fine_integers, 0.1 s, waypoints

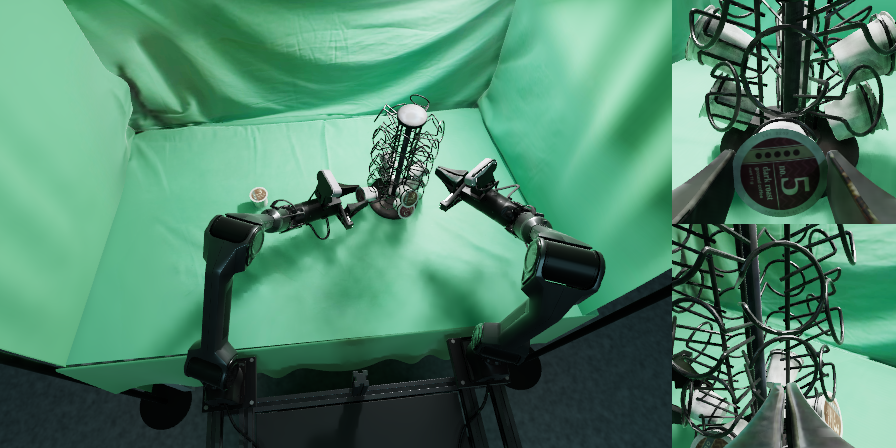R 392 -243 206, 77 62 -15, 62 -78 -1, 0. L 425 -52 75, 35 -92 -17, -93 -36 2, 49. Camera -163 46 991, 48 -3 -87, -8 -100 -1
39191,-24304,20631,-19863,-6822,-16981,0,42495,-5215,7535,16231,-10915,13527,4905

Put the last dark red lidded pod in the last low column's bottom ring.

39179,-24307,20592,-19810,-6911,-16877,0,42779,-5835,7193,16324,-10898,13499,4332
